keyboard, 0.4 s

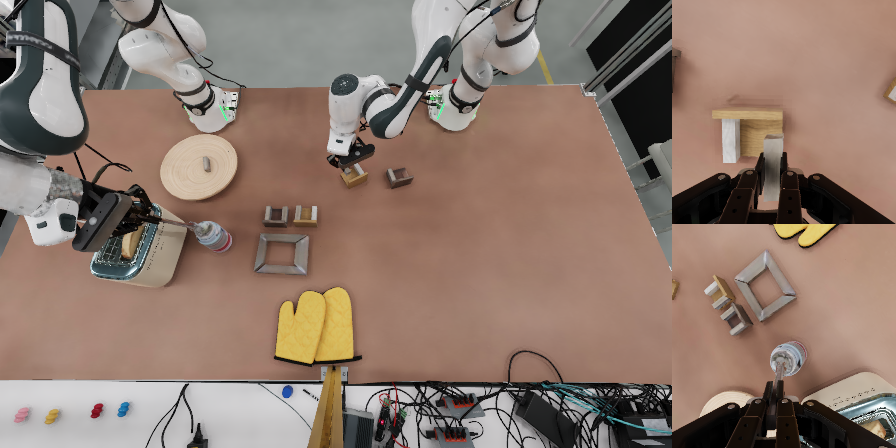R -456 601 240, 24 96 13, -54 24 -81, 8. L 23 843 542, 2 100 -4, -88 0 -47, 17. Camera 931, -1 94 35, 100 1 0

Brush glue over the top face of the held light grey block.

R> d1 f42 w2 x8 L> x17
